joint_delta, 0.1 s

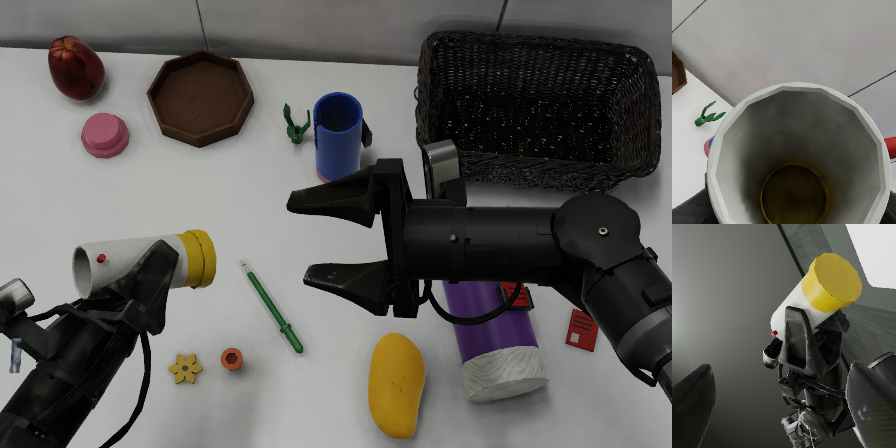R joints 27 89 -69 82 59 18, 272 22 351, 5 97 -23, -45 -18 -87, 72. L joints -48 49 -21 -69 -30 10, 265 167 290, 93 -33 -17, -6 -58 81, 48. Camera 16 -16 951, 41 3 -91, 7 -100 0

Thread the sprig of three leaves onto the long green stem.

R513516486455495503501 L520492505493539567489
